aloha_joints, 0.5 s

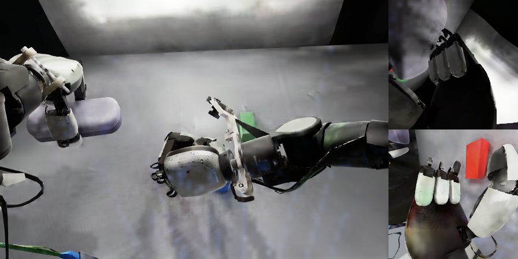R joints -38 -89 78 -79 37 -81, 418 78 36, 66 29 -69, 41 -91 0, 63, tips 15 110 83, 16 23 89, 22 76 16, 40 75 8, 57 72 -1. L joints 27 -48 48 -98 -45 154, 440 270 119, 3 -37 -93, 99 10 -1, 66, tips 31 -114 76, 33 -21 79, 18 -74 12, 32 -73 -2, 46 -74 -15. Camera 162 31 483, 57 4 -82, -1 -100 -5
[0.469, -0.832, 0.839, -1.708, -0.777, 2.679, 0.70, 0.031, -0.114, 0.076, 0.033, -0.021, 0.079, 0.018, -0.074, 0.012, 0.032, -0.073, -0.002, 0.046, -0.074, -0.015, -0.658, -1.548, 1.360, -1.376, 0.641, -1.408, 0.66, 0.015, 0.110, 0.083, 0.016, 0.023, 0.089, 0.022, 0.076, 0.016, 0.040, 0.075, 0.008, 0.057, 0.072, -0.001]

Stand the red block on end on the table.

[0.469, -0.832, 0.839, -1.708, -0.777, 2.679, 0.23, 0.031, -0.114, 0.076, 0.033, -0.021, 0.079, 0.018, -0.074, 0.012, 0.032, -0.073, -0.002, 0.046, -0.074, -0.015, -0.685, -1.582, 1.409, -1.358, 0.666, -1.441, 0.22, 0.016, 0.105, 0.082, 0.017, 0.030, 0.088, 0.022, 0.076, 0.016, 0.040, 0.075, 0.008, 0.057, 0.072, -0.001]
